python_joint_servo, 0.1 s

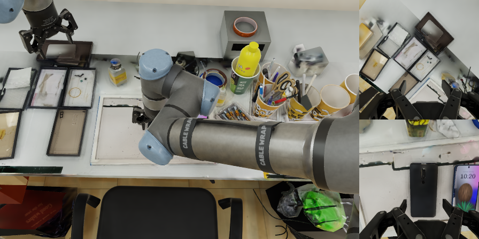R joints -30 -118 -101 -52 90 65, 416 5 41, -1 -1 -100, -9 -100 1, 88. L joints -92 -107 -90 -73 90 -44, 591 299 199, 0 0 -100, 67 -74 -1, 87. Camera -15 -19 856, 50 -5 -87, -2 -100 4
right.servo_j([-0.526, -2.054, -1.759, -0.909, 1.579, 1.132])
right.gripper.move(0.088)
left.servo_j([-1.602, -1.862, -1.579, -1.276, 1.572, -0.770])
left.gripper.move(0.087)

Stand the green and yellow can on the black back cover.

right.servo_j([-0.568, -2.015, -1.648, -1.054, 1.581, 0.867])
right.gripper.move(0.087)
left.gripper.move(0.088)
